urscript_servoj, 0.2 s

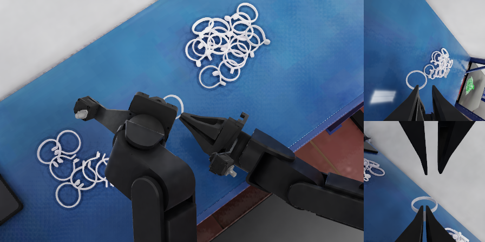R joints 6 3 33 -83 34 -16 -7, 499 6 89, 92 40 3, 31 -75 58, 3. L joints 16 -7 -30 107 52 63 -61, 533 43 141, 44 -49 -75, 34 -68 65, 19. Torso joints 40. Base. Camera 328 143 885, 21 -15 -97, -59 -81 0
servoj([0.0974, 0.0512, 0.5710, -1.4532, 0.5981, -0.2813, -0.1145]) # right
rq_move(247) # right
servoj([0.2876, -0.1257, -0.5152, 1.8709, 0.9008, 1.0956, -1.0620]) # left
rq_move(207) # left
set_torso([0.040])
set_base([0.000, 0.000, 0.0000])

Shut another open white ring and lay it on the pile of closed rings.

servoj([0.0785, 0.1201, 0.5296, -1.5153, 0.4750, -0.1527, -0.0576]) # right
rq_move(255) # right
servoj([0.2927, -0.1870, -0.5366, 1.8709, 0.8992, 1.0726, -1.1051]) # left
rq_move(205) # left
set_base([0.000, 0.000, 0.0006])
